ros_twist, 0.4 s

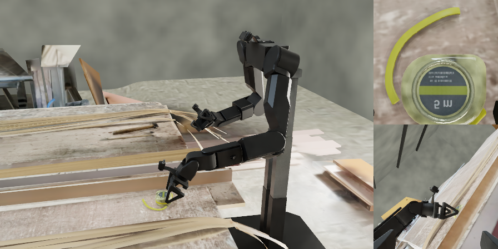R 426 -69 171, 66 71 23, 59 -30 -75, 65. L 631 408 46, 57 -8 -82, -15 -99 -1, 98. Base. Camera 778 1683 803, -16 -93 -34, -99 17 0

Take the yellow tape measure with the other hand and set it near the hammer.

right_twist: {linear: {x: 0.000, y: 0.000, z: 0.000}, angular: {x: 0.00, y: 0.00, z: 0.00}}
right_gripper: {position: 0.066}
left_twist: {linear: {x: 0.022, y: -0.006, z: -0.050}, angular: {x: -0.01, y: 0.03, z: 0.01}}
left_gripper: {position: 0.099}
cmd_vel: {linear: {x: 0.000, y: 0.000}, angular: {z: 0.000}}
